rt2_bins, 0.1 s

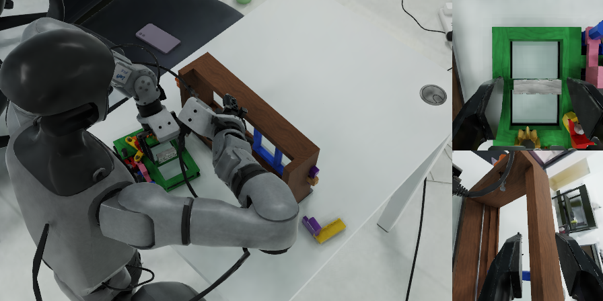R 311 -11 195, 61 69 -40, 61 -9 79, 32. L 217 67 44, -13 -49 -86, -96 27 -1, 62. Camera -168 -475 1054, 40 38 -84, 69 -72 0

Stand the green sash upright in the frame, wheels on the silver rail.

0 128 128 128 128 128 128 151 128 128 128 128 129 129 183
